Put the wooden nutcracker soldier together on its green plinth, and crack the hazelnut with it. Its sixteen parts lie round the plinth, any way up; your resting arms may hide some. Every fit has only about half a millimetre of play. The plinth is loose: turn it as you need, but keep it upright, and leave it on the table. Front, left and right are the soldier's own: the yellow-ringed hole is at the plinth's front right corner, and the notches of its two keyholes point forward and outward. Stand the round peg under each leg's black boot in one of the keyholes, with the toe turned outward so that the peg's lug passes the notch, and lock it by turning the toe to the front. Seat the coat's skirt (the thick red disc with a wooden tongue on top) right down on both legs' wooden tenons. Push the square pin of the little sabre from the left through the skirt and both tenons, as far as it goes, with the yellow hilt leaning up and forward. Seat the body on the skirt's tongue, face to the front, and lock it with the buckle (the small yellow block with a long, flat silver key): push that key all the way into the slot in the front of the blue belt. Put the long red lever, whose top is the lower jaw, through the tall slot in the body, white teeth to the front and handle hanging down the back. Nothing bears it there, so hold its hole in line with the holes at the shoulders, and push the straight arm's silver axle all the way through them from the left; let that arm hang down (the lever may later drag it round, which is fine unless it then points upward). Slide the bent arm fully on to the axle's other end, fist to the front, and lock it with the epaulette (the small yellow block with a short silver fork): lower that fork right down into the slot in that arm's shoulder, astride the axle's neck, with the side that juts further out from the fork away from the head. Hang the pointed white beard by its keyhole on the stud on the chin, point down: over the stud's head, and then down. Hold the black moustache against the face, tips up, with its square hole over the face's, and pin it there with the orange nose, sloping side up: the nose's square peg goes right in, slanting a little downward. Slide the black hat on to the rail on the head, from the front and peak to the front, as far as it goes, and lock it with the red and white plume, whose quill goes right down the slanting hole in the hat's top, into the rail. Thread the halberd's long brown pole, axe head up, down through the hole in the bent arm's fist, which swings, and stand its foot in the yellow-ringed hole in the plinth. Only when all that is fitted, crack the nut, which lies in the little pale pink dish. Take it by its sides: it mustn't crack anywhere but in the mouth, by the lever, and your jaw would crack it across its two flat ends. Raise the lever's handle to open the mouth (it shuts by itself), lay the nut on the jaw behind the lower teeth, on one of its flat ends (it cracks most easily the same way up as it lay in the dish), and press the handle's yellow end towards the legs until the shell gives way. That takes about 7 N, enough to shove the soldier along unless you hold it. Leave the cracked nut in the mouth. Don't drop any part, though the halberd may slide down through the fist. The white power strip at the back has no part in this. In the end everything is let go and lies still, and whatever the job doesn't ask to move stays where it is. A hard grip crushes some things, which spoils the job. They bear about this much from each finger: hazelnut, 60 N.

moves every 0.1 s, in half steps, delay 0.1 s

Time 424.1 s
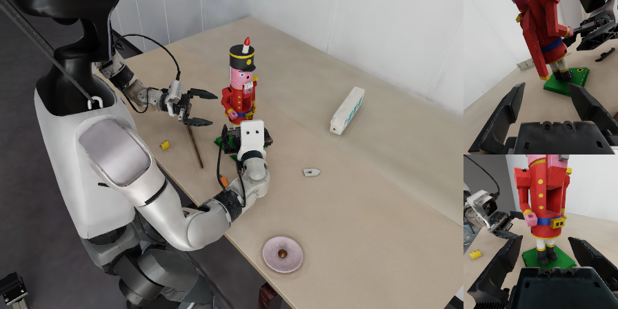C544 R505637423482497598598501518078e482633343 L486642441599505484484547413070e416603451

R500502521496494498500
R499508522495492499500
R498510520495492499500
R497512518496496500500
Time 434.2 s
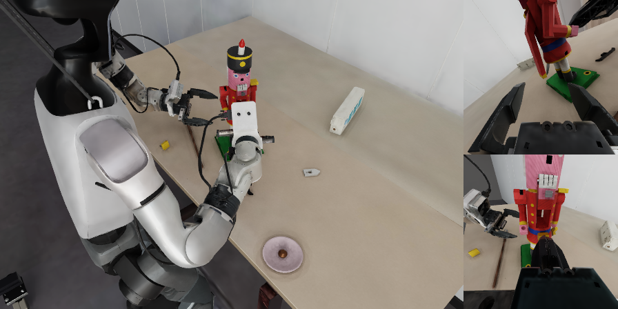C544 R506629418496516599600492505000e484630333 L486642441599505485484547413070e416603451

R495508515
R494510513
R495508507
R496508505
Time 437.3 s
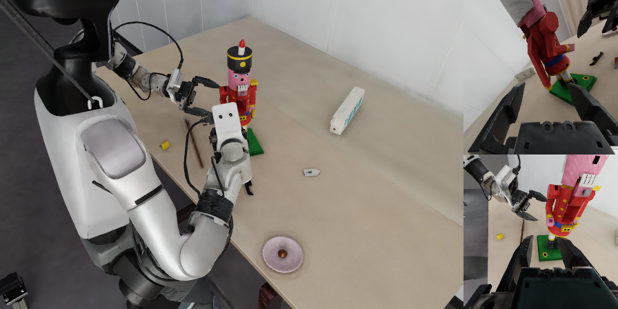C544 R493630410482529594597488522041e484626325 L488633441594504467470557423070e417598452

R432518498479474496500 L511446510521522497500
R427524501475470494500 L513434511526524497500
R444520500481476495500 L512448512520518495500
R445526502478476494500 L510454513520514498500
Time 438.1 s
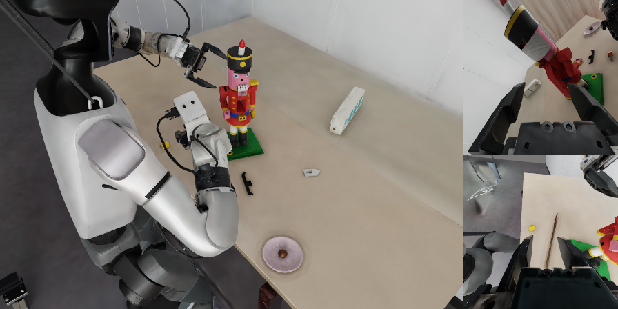C544 R470634412455552572581490558041e493622335 L491616444583515446454574451070e420590452

R465556520471472489500 L508480507
R477548516476480491500 L507484508
R487542514480484493500 L507488508
R493534516484488493500 L506490506
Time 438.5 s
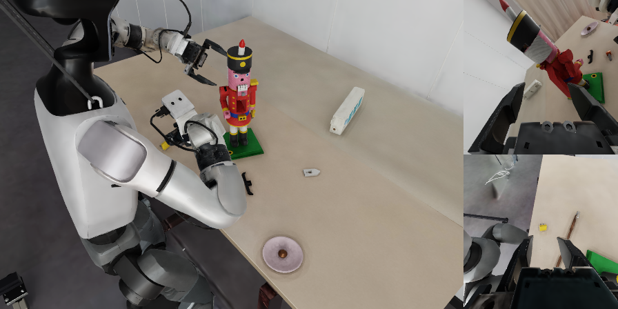C544 R462642416446565553568496574041e496620348 L492614444582516445454575454070e420590452

R496528516487490494500 L506490506
R497524515490492494500 L505490504
R499520514492492493500 L504492502
R502514511494496494500 L503494501
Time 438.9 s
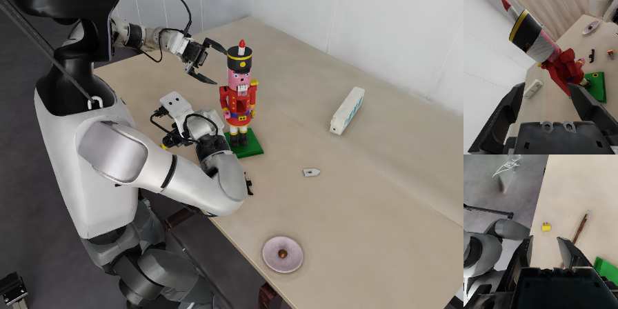C544 R460646418443569545562500578041e497619353 L492613445583515446455576453070e420590452

R502512511497496495500
R503514512495494496500
R503514517494494494500
R505510513497496495500
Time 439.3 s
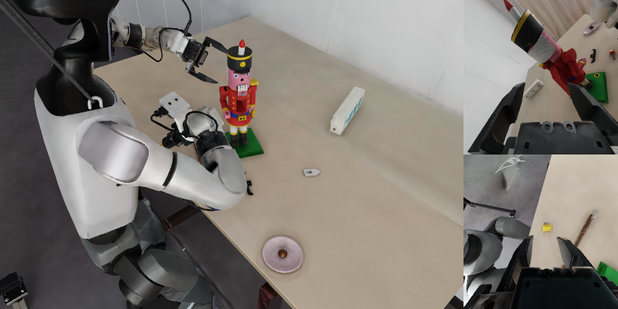C544 R460647419442571541560502580041e496618356 L492613445583515446455576453070e420590452

R507508508
R506504506
R506502506
R506502506
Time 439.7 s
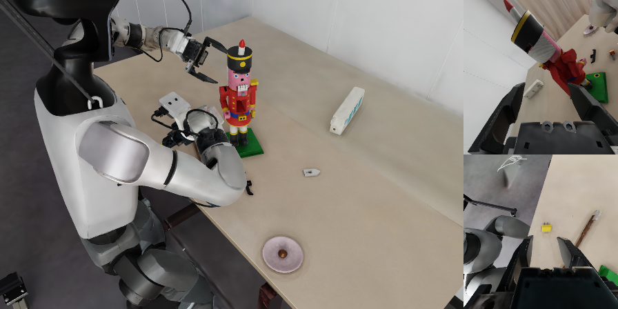C544 R460648420442571539558503581041e496618357 L492613445583515446455576453070e420590452

R506502506
R505502504
hold
hold
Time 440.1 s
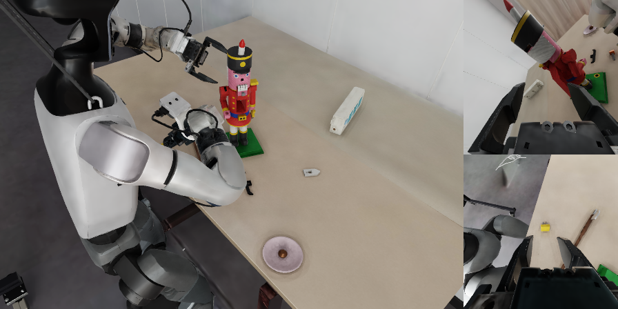C544 R460649420443572540559502581041e496618358 L492613445582515446455576453070e420590452

hold
R496508505
R492514509500498500500
R487522514
R486526515502496499500
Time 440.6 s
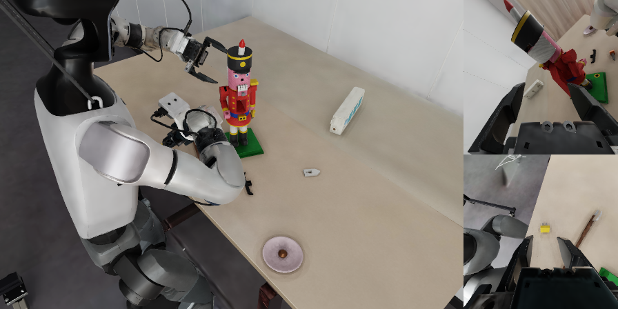C544 R459650421443572539558502581041e496619359 L492613445583515446455576453070e420590452

R486524513
R492518507
R491514505
R490514506
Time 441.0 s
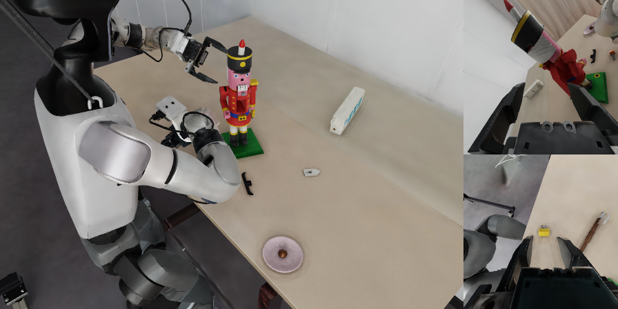C544 R457654423443573539557501582041e494620361 L492613445583515446455576453070e420590452

R488514507
R491514505
R490512503
R490512503
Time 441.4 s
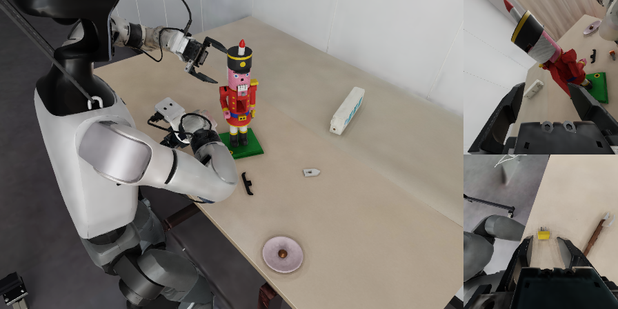C544 R456656425443573539557501582041e493621362 L492613445583515446455576453070e420590452

R492508502
R496504500
R497502499500498500467
R497502499501498502467
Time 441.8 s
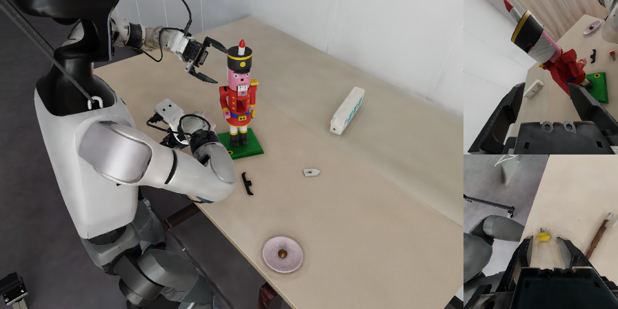C544 R455657425443573539557500582028e492621363 L492613445583515446455576453070e420590452

R497502499501500502480
R497500499500500500490
R496500498498500501490
R496500498498500501490
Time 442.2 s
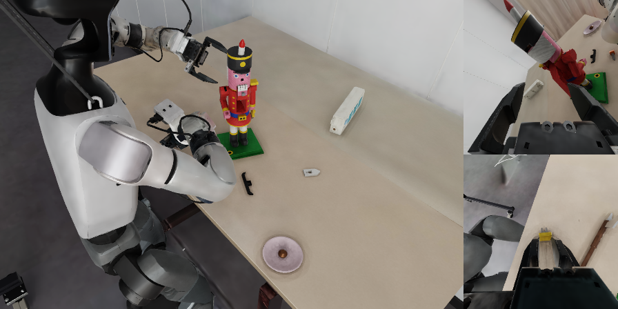C544 R455657425443573539557500582019e492622363 L492613445583515446455576453070e420590452

hold
hold
hold
hold
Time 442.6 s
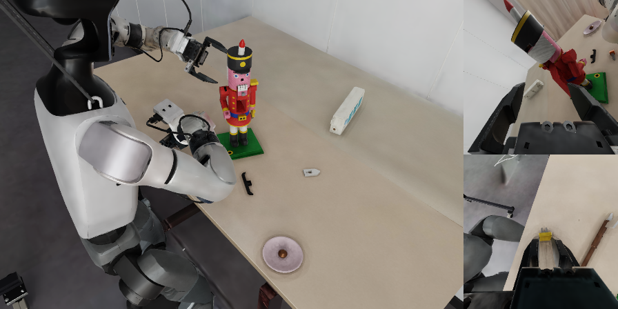C544 R455657425443573539557500582019e492622363 L492613445583515446455576453070e420590452

R500494500
R500490500
R500478500
R501464502
R506452503506496494490
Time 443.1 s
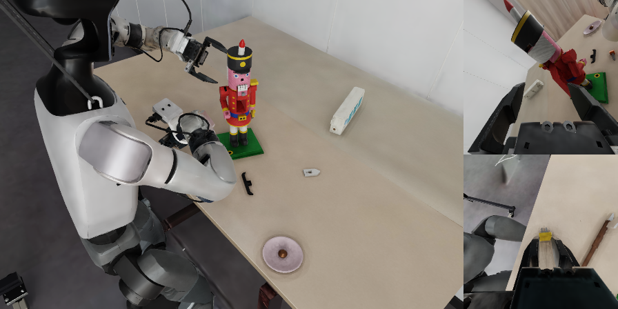C544 R455654425443573538557501582019e493620363 L492613445583515446455576453070e420590452

R513450502507494489490
R525446499508490479490
R532446500511486471490
R540446497512484465490
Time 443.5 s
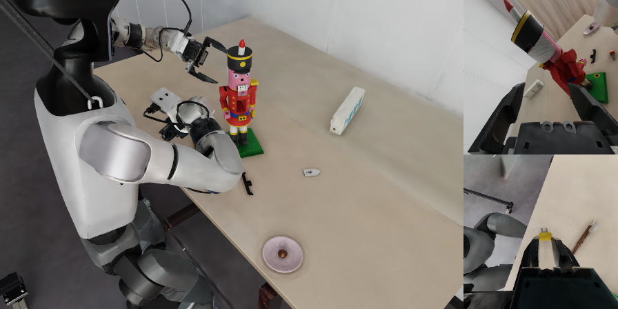C544 R458646424450578538551491586019e496614365 L492613445583515446455576453070e420590452

R543446498512482461490
R547448498513484458490
R547448498512484456490
R550450499512484456490
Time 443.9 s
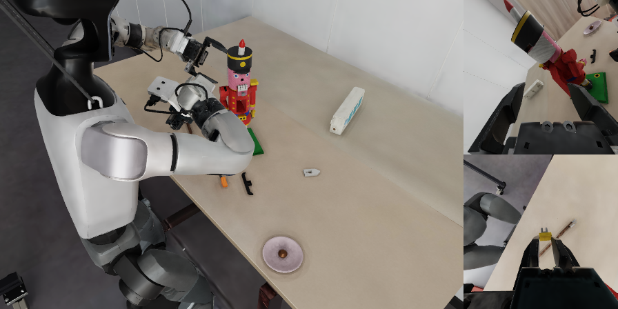C544 R465638423463585538539477589019e500604365 L492613445583515446455576453070e420590452

R551448500511484455490
R551446500511486455490
R551444500511486455490
R553442499511488455490
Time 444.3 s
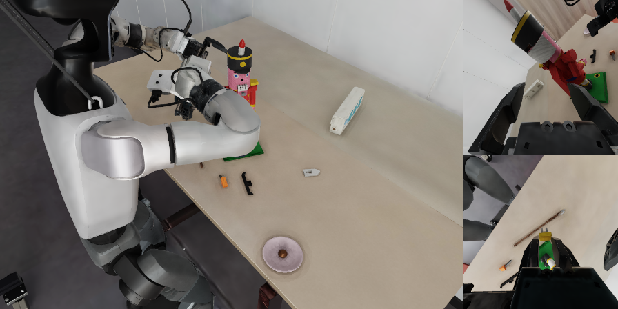C544 R474628422486591540519463591019e502592365 L492613445583515446455576453070e420590452

R556442500511490455490
R557440502510492453490
R558438501510492453490
R560436500509494451490
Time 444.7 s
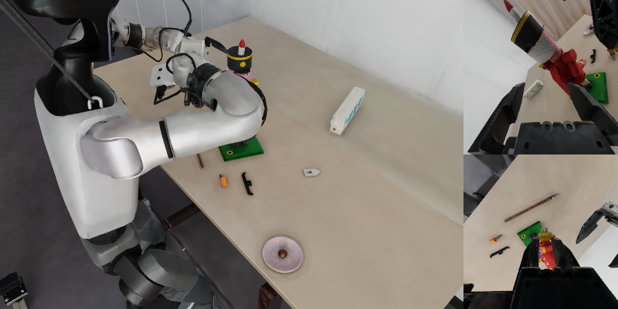C544 R481619421505590543503457590019e502583362 L493613445583515446455576453070e420590452

R560436500510496450490
R558440503510496453490
R558444503510498457490
R545462506509500467490
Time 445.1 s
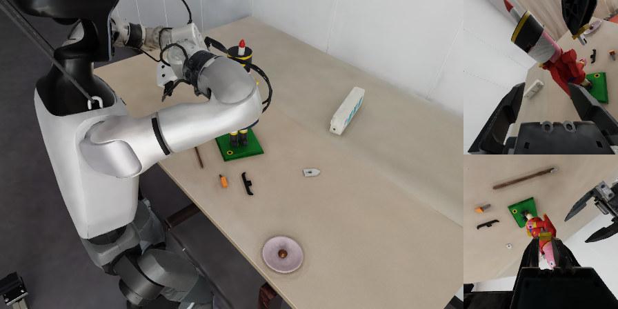C544 R490610421527584548486455588019e501575359 L493613445583515446455576453070e420590452

R538476510508502474490
R524486509505502485490
R515490510504502491490
R511494510504504495490
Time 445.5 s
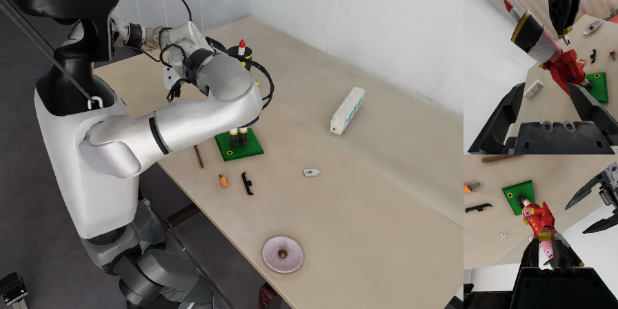C544 R494608421537579549479456587019e501573358 L493613445583515446455576453070e420590452

R512492509505504497490
R514490508505504497490
R513488506505504497490
R513488506505504497490
